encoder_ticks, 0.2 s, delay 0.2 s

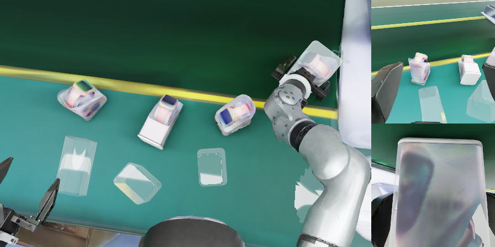R joints -96 -38 125 22 -22 29 47, 408 -221 47, 59 -48 -65, 61 79 -2, 81. L joints 8 45 98 -47 -36 85 -82, 154 281 254, 89 -35 -29, -36 -93 2, 82. Camera 152 7 874, 15 5 -99, 5 -100 -4
951,1621,3469,2295,1801,2383,2587,81,2140,2559,3158,1518,1643,3016,1112,82

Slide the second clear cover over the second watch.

881,1566,3474,2210,1798,2375,2619,82,2140,2559,3158,1518,1643,3016,1112,82
